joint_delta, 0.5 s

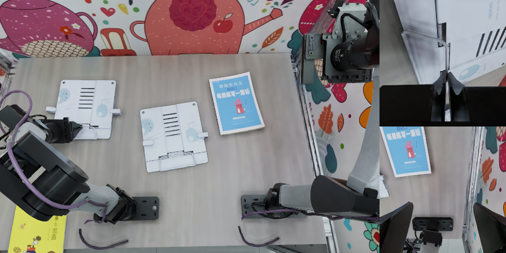R joints -12 85 110 -87 -6 -11, 276 -278 319, 48 1 -88, 1 -100 0, 87. L joints 49 94 49 -23 21 -44, 268 414 41, 49 3 -87, 87 -3 49, 3. Camera -23 28 810, 35 0 -94, -2 -100 -1

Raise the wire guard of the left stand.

L503505492483524522497
